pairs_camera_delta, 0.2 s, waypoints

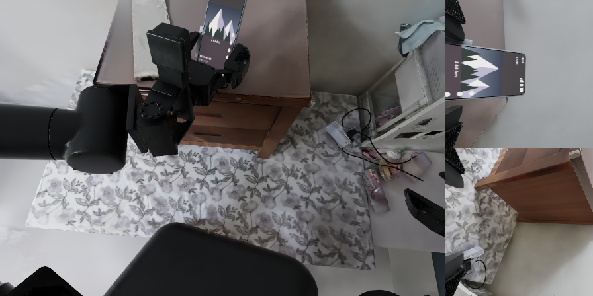R 433 68 502, -31 -52 80, 92 -38 11, 82. L -4 -226 461, 36 -81 45, 93 33 -16, 82. Camera 931, 0 -31 -95

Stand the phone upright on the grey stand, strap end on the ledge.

L: position x=-2 y=+2 z=-9 rotation rx=+0.1 ry=-0.1 rz=+0.0 grip=+1
